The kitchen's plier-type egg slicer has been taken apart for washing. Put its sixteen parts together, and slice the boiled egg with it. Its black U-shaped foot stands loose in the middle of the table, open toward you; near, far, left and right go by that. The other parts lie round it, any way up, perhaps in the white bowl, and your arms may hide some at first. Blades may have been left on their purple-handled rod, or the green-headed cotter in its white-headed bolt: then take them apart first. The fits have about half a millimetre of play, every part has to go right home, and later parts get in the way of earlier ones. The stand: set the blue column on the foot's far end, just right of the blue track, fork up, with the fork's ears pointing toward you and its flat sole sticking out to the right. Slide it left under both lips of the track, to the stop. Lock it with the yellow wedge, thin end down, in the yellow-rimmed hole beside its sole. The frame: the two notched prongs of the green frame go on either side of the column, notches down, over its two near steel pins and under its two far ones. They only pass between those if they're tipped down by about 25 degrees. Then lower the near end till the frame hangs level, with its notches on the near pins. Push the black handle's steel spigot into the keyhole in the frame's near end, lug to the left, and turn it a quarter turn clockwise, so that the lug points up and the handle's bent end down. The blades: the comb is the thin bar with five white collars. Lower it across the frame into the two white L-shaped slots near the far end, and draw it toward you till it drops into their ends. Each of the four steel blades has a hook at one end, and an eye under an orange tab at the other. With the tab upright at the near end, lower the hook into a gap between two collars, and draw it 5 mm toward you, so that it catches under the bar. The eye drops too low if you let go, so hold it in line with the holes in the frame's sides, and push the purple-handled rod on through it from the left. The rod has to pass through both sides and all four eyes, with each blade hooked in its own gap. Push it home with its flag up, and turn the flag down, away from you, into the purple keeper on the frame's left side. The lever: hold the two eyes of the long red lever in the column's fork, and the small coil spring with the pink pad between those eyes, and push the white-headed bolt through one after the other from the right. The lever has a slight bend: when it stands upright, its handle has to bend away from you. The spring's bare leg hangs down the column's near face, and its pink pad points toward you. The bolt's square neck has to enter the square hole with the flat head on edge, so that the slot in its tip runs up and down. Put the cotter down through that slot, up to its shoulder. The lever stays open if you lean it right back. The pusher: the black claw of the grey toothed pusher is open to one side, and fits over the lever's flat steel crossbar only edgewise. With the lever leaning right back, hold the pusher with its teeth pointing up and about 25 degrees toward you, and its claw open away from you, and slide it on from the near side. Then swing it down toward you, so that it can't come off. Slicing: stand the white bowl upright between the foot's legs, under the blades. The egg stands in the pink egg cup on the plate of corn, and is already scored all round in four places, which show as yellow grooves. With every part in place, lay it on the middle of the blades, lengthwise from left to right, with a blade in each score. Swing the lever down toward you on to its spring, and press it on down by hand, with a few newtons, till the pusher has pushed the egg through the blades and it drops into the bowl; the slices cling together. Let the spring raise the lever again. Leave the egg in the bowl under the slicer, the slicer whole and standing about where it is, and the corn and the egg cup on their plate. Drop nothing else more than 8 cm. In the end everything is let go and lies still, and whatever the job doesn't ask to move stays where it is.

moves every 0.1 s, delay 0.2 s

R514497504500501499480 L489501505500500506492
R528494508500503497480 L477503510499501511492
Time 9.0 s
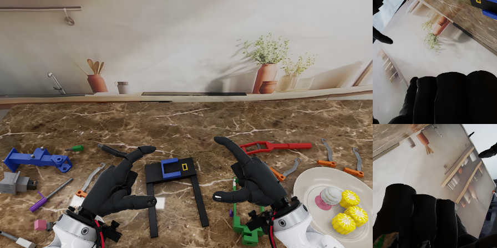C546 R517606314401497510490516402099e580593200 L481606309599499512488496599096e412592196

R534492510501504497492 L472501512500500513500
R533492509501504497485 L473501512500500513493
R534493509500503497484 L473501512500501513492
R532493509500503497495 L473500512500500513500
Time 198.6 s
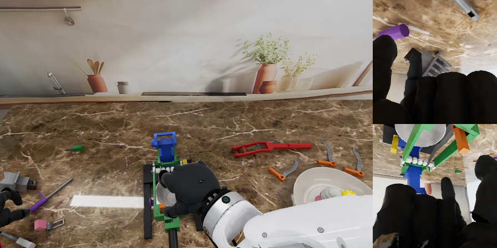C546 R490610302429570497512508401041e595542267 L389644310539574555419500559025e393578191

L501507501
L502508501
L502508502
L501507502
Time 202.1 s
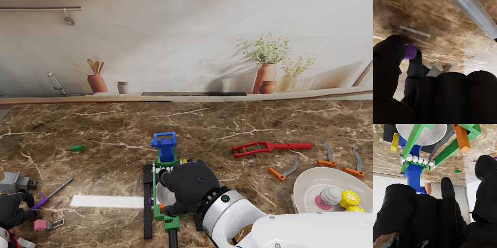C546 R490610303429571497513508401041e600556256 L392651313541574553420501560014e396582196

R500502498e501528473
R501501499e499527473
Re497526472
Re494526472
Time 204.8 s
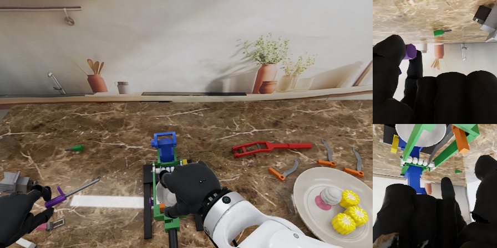C546 R490610302429570497512508401041e597579232 L418626306554565554454468583014e390571185

L531502489510514505491
L531504490509514505491
L529505491508513504491
L519504494505509503491
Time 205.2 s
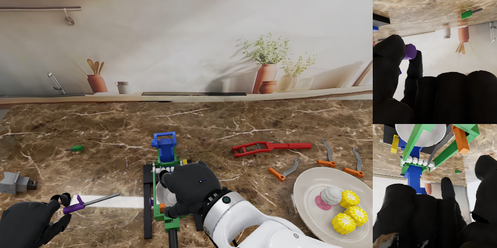C546 R490610302429570497512508401041e597579232 L432626301560561551476453585014e390571186

L516504496504506502491
L516503497504505502491
L515503497503505501491
L512502498502504501491
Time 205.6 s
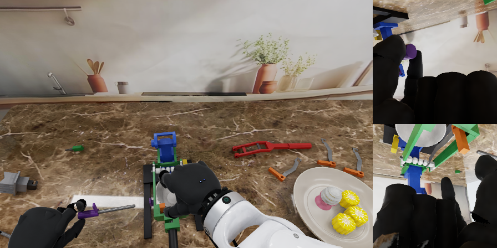C546 R490610302429570497512508401041e597579232 L440627299564560549488445583014e390574188

L510502498502503501491
L509501499
L507501500
L508500501
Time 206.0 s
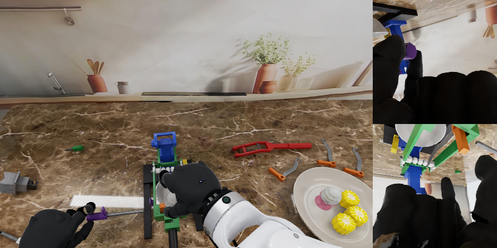C546 R490610302429570497512508401041e597579232 L444628298566559547493442581014e392575190

L509499501
L507499501
L504499500
hold
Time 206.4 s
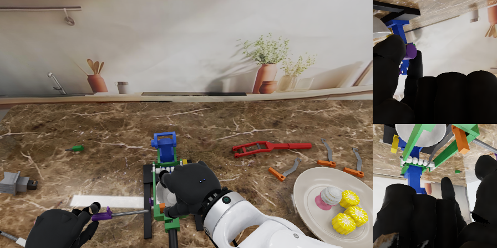C546 R490610302429570497512508401041e597579232 L447628298566559547493442581014e392576190

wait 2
L504500499
L507501499
L507500499
L503499500
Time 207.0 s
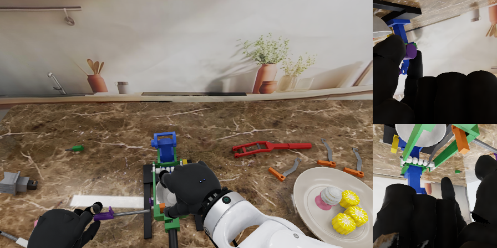C546 R490610302429570497512508401041e597579232 L448628298566559547493442581013e393577190

hold
hold
hold
hold
L500499501
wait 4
L502500501
L505500501501500500491
L507500500
